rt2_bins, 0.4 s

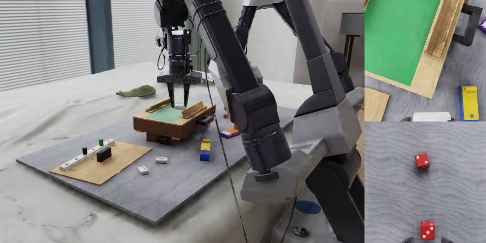R 327 -210 66, 13 3 -99, 24 -97 1, 24. L 296 146 164, 5 -11 -99, -89 -45 1, 29. Camera -256 941 436, 54 -78 -32, -82 -57 0

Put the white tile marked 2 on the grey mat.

0 128 128 128 128 128 128 190 98 149 128 128 128 128 255
